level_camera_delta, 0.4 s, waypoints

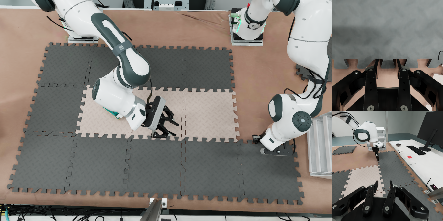R 26 810 195, 75 61 -24, -31 0 -95, 42. L 471 1026 181, 1 100 -3, -100 1 5, 35. Camera 1041, -1 95 32, 100 1 0

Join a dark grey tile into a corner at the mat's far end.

R499499500500500500501 L500500496502500500499
